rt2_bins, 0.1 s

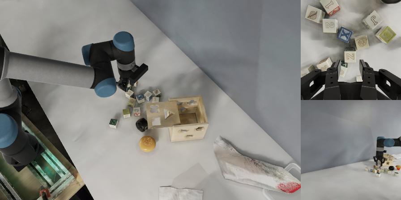R 510 -164 89, 0 1 -100, -100 -9 0, 36. Camera 56 -717 1089, 39 36 -85, 68 -73 0

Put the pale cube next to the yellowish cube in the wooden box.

0 128 127 124 128 128 128 146
